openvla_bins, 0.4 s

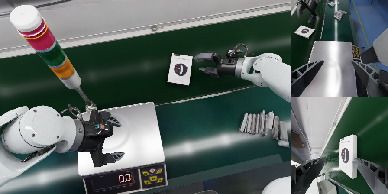R 231 -139 828, -77 -20 61, 48 44 75, 78. L -79 127 579, 57 24 79, 16 91 -39, 79. Camera 782, 0 -42 -91

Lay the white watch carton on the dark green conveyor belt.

129 124 119 128 128 128 254 128 128 128 128 128 128 255
